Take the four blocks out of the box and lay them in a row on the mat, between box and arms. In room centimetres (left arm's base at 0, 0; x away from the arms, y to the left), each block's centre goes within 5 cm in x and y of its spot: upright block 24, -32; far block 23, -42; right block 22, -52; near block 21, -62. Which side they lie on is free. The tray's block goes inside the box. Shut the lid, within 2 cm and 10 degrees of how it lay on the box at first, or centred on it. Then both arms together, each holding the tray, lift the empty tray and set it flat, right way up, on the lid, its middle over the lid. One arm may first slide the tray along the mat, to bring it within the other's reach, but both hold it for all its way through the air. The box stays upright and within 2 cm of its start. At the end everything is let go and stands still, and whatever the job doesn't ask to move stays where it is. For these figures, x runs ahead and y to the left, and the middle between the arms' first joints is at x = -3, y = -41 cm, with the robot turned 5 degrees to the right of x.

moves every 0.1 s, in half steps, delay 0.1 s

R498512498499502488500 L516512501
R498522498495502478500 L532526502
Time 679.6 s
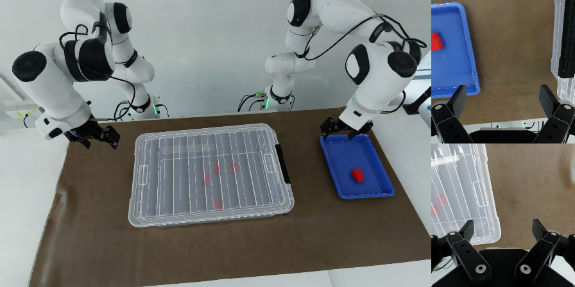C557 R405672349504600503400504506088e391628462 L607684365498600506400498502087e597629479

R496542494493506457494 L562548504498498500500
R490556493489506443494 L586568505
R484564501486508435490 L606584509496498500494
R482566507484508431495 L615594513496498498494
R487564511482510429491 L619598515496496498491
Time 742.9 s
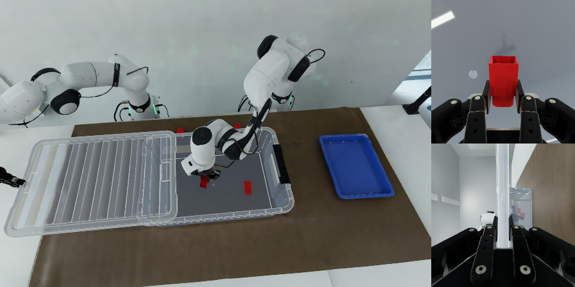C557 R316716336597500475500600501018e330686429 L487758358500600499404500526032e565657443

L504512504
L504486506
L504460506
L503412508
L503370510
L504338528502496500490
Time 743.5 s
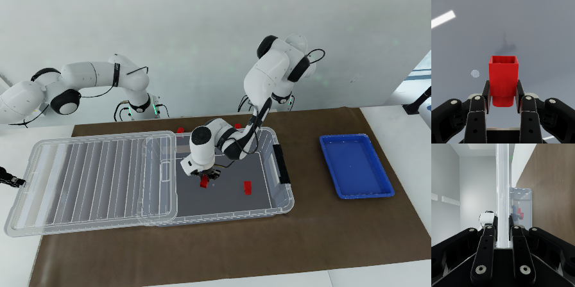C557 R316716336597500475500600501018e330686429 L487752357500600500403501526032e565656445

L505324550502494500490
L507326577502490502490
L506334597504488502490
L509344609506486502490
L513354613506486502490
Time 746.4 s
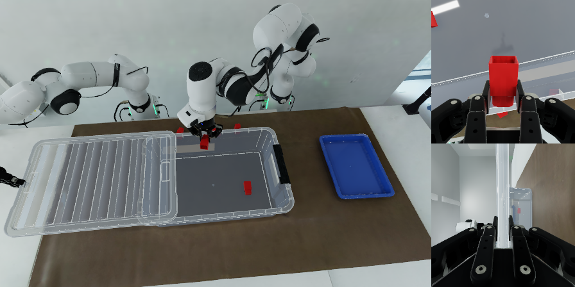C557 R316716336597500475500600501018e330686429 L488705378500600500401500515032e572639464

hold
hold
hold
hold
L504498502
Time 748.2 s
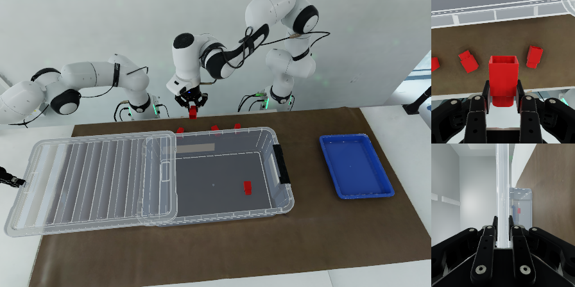C557 R316716336597500475500600501018e330686429 L473711422500600502400500498032e574631482

L521652521496486500490
L524656507496488500490
L518648501496490500490
L514642495496490500490
L513624491494492500490
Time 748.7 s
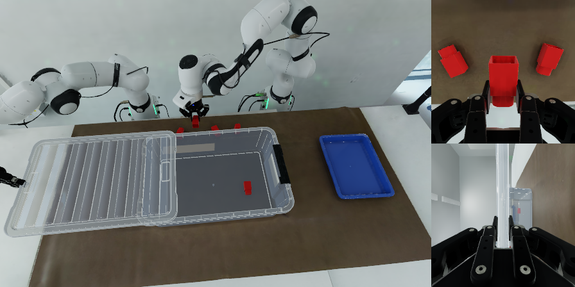C557 R316716336597500475500600501018e330686429 L474739426499600503400500494032e573632480

L511608491494494498490
L511590491494496498490
L511576491492496498490
L509560491492496500490
L510548493492496500490
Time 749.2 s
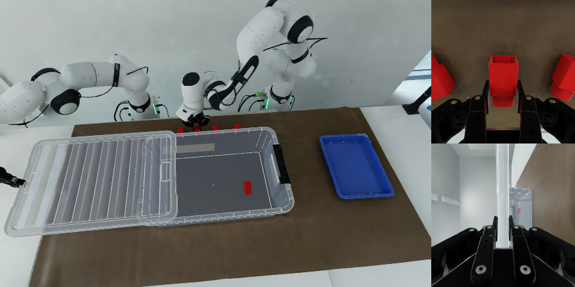C557 R316716336597500475500600501018e330686429 L474755426499600503400500493032e569635474

L510532495492496498490
L510520495492496498490
L508510495492496498522
L508508495492498500522
L508508493492498500522
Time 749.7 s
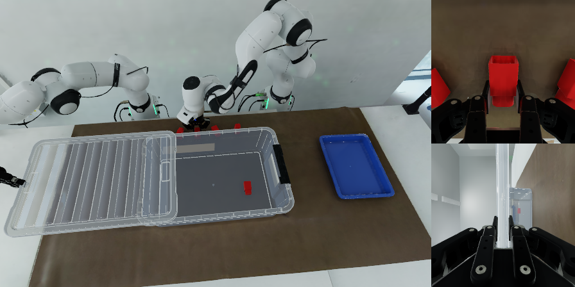C557 R316716336597500475500600501018e330686429 L474758426499600503400500492038e568636472

L510508493492498498516
L510508497494498498500
L508504498
L504500500
L504498498
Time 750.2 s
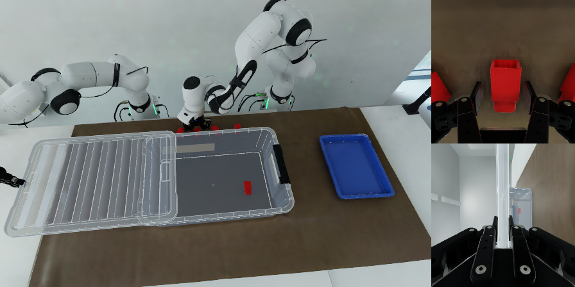C557 R316716336597500475500600501018e330686429 L475760425500600501400500491054e568636472

L504496498
L504494500
L502494500
L502494500
L502468500
L502442500
L504398502
L504362506502500502500
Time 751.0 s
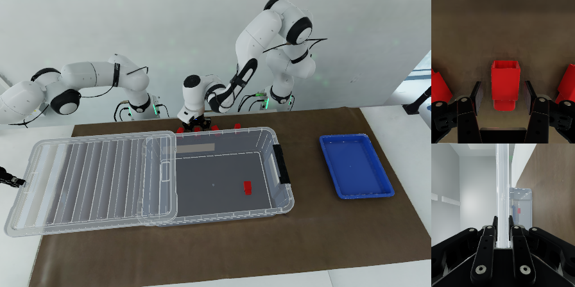C557 R316716336597500475500600501018e330686429 L476755424500600498400500491054e570635476

L499338510503500510500
L499330514505502518500
L501332514505504522500
L505338512505504524500
L503352488504504532500
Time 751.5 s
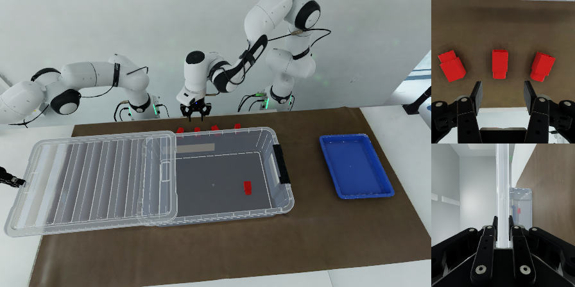C557 R316716336597500475500600501018e330686429 L475725424490599496401490490054e578629489

L498364464504504538500
L497404420503506548500
L491438383500506558500
L487472359500504562500
L489494349498504560500
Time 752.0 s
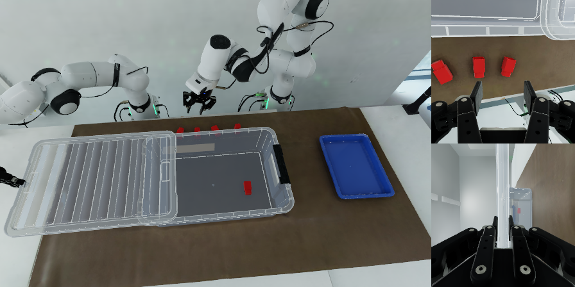C557 R316716336597500475500600501018e330686429 L475704409460592494409460491054e584628495

L483504347498504560500
L476504344498504560500
L470504340498504560505
L466498334496504562505
L463496327496504564506
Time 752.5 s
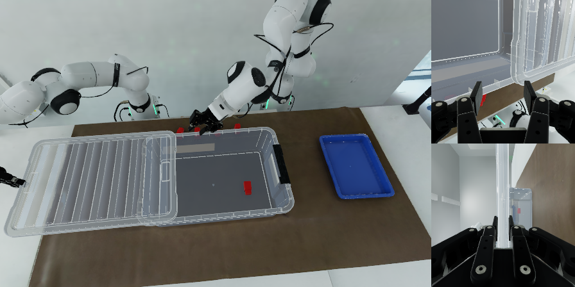C557 R316716336597500475500600501018e330686429 L476703382430571492430429492058e583630483

L461496321494504564500
L458516343494504564500
L452532365494504564500
L450558403494504558500
L448574433495504552500
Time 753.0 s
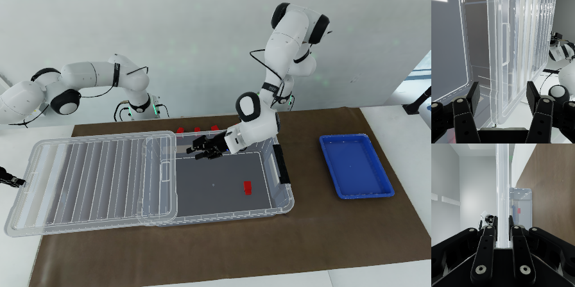C557 R316716336597500475500600501018e330686429 L473708358409541490459409495060e579637464

L451570455495502544500
L456560467496500538500
L466530472496500528500
L476504472497500522500
L484486473497498518500
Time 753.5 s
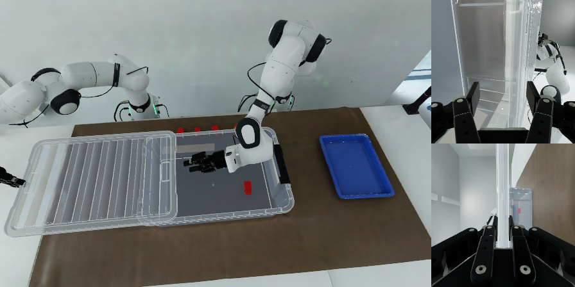C557 R316716336597500475500600501018e330686429 L468722355404527492473404497060e577645452

L488478473497498516500
L489482477497498514500
L489486479497498514500
L491492481497498512500
L493500486498498508500
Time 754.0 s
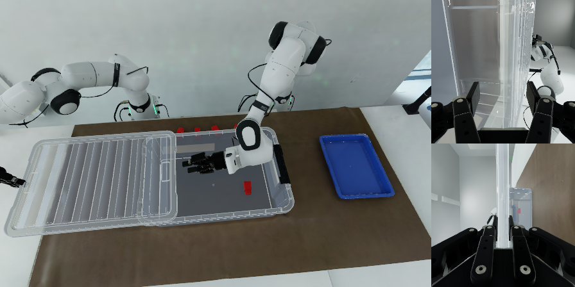C557 R316716336597500475500600501018e330686429 L467719353403522491478403497060e577646451

L495502490
L496502496
hold
L500498504
L502498504
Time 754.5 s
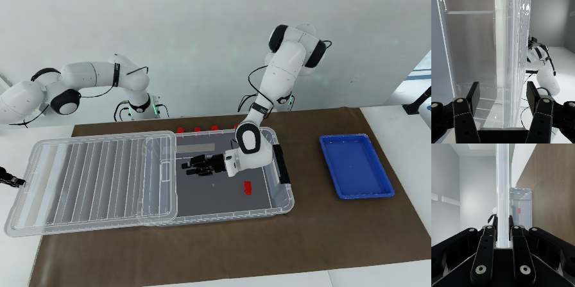C557 R316716336597500475500600501018e330686429 L466719352403520490480402498060e577647449

L502498504
L502498504
L502498504
L502498504
L502498504
L502500504
L502500504
L502500504
L502500504
L502500504
L502500504
L502500504
L502502504
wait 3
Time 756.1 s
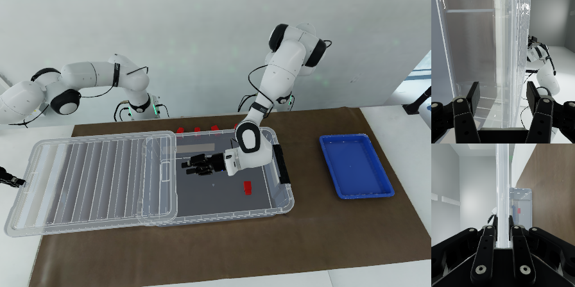C557 R316716336597500475500600501018e330686429 L466719353403520490480402498060e577647449

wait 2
L484500495
L468500494
L452498493
L443498488
L443500482
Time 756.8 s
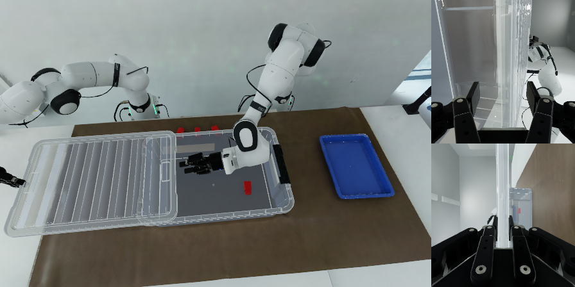C557 R316716336597500475500600501018e330686429 L462719354403522490478402499060e575647450

L443504476
L448508473
L450510471506500504500
L460510471506500504500
L472510474506500504500
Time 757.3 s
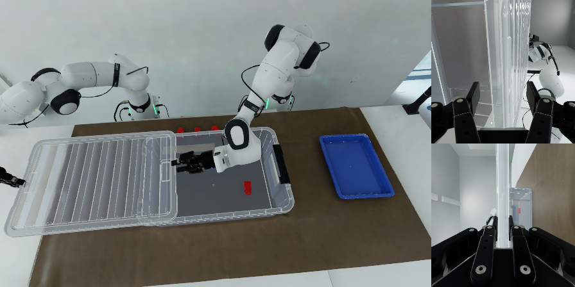C557 R316716336597500475500600501018e330686429 L455718354403522490478402500060e572649449

L480510475506500502500
L485508477
L487508479506500502460
L487508481504500502460
L487508483504502502460
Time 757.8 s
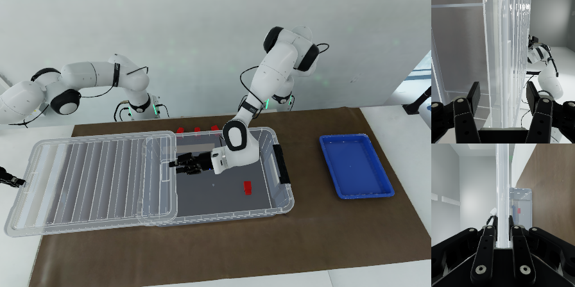C557 R316716336597500475500600501018e330686429 L454718352403521490479402498043e571650447

L491508487502502500460
L494502494500502500472
R502498502 L494494498500502500478
R504496504 L496494502500502500478
R504496504 L496494504500502500478
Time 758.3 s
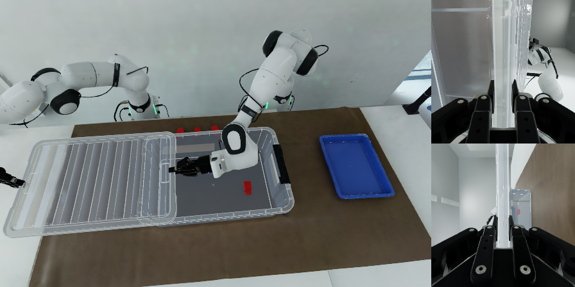C557 R315717336597501474499600501018e331686429 L453720350403521490479402497021e571652446

R504496504 L496494504
R504496504 L496494506
R504496504 L496494506
R504496504 L498494506
R510494505 L502474506
R514492505 L508456506
R522488505 L516430507
R532488506 L523408511
R550488507 L539396516
R564490508 L553392525
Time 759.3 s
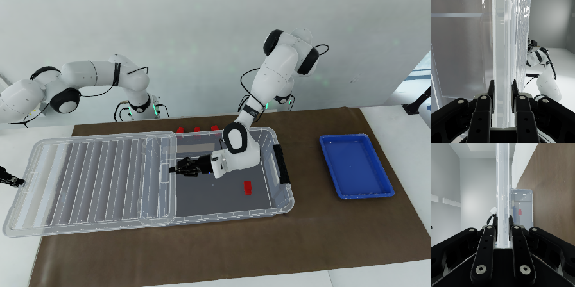C557 R317714336596499474501600502018e333682429 L455713347403521489479402497021e573650447

R589492512 L578412535
R611496515496498504490 L597434546
R627500520498498506490 L615458551
R635500524498498508490 L625474556500506498490
R637502527498498508490 L627480558500506498490
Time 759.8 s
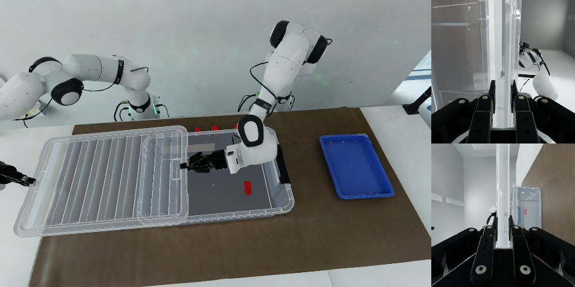C557 R333711336597497474504600502018e342668428 L471703346403520488480402497019e580644453

R636504531498500508490 L625484560498506498490
R632506530496500508490 L623486560498506498490
R632508532496500508490 L621488560496506498490
R630508530496500508490 L621488560496506498490
R631506528496500508490 L621488560496506498490
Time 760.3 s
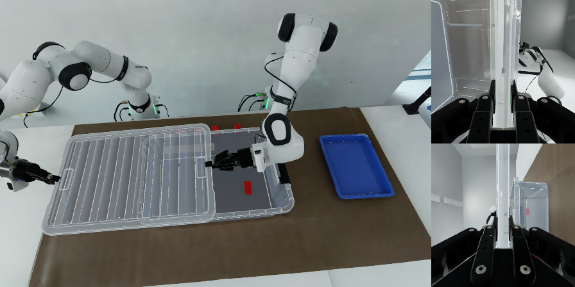C557 R356711338597497474504600502018e355653431 L494703348403520489480402495019e587638459

R629504526496498508490 L619486559496506500490
R629504526496498508490 L619486559496506500490
R627502524494498508490 L617484559494506500490
R625502522494500508490 L615484559494504500490
R625500520494500508490 L615482557494504500490
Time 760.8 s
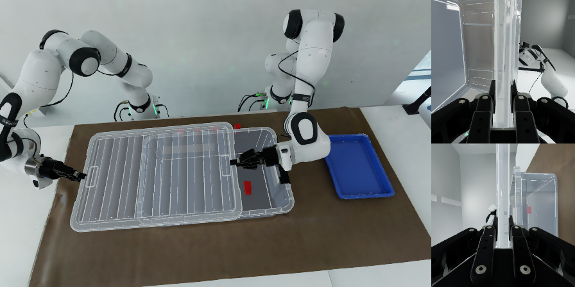C557 R379712342597498475503600503018e366643437 L517703350403521490480402495019e593635463

R623496516494502506490 L613482557494504500490
R624494512492502505490 L613480553494504500490
R622494510492502505490 L611480553492504500490
R614494507492504505490 L603480550492504500490
R606492507492504505490 L595480550492504500490
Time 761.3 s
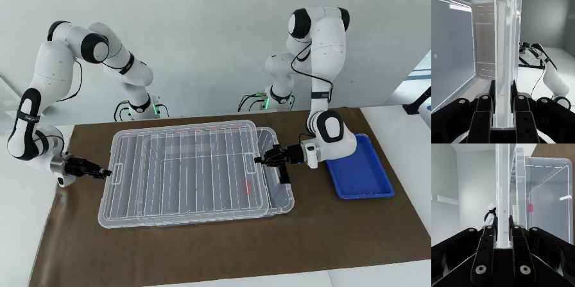C557 R402713344597499476502600504018e374637443 L540703353403521491479402494019e598634466

R584492503492504503490 L573480549492504502490
R564492500492504503490 L555480546492504502490
R536492496492504503490 L525480542492504502490
R516492493492504503490 L508480539494504502490
R505490490492504503490 L496480536492504502490
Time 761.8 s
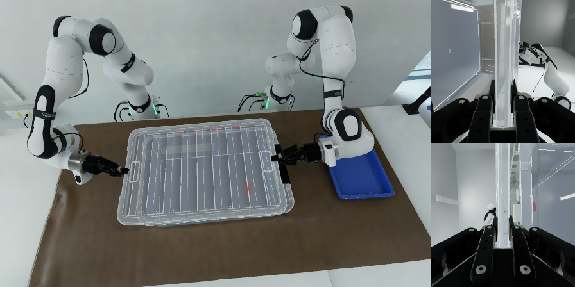C557 R414713347597499476502600504018e378634447 L552704355403521491479402494019e601634466

R503490488492502503490 L492480536492504502490
R501490486492502503490 L492480536492504502490
R501490486492502503490 L492480536492504502490
R501490486492502503490 L492480536494504502490
R501494486494502504490 L492482532
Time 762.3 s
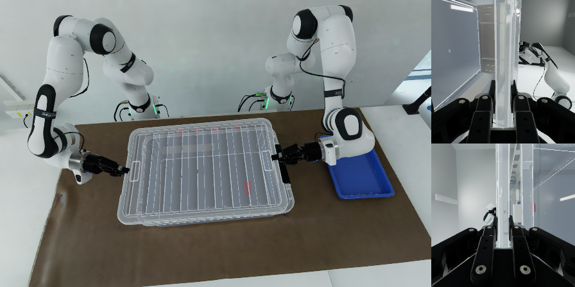C557 R414712347597499476501600502018e379634447 L552702356403521491479402497019e600634467

R501496488 L491488523
R499498488 L491494515
R499500490 L491496511
R499500490 L491498509
R499500490 L491498509
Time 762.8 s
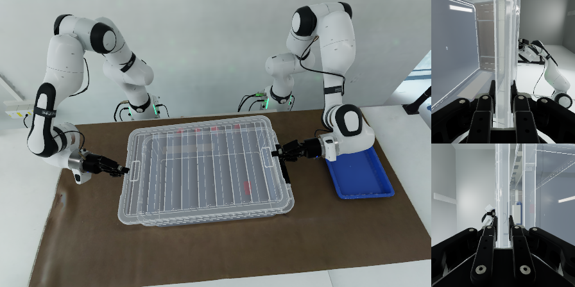C557 R415712346597500475500600500018e379633448 L552701358403521491479402498019e600633469

R508508493 L505508514
R518516495 L517520519
R530524498 L529532524
R536530502 L534540526
R530530498 L529544522
R522526495 L521544515
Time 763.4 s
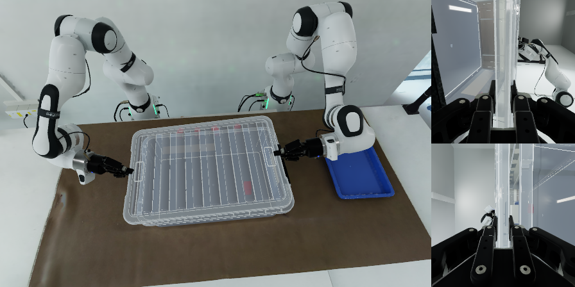C557 R419715347597501476499600500018e380633448 L556705361402520490480402498019e601633470

R513522489 L511544509
R507522484 L508548504
R503518484 L504540500
R503514484 L504534496
R503510484 L502526496
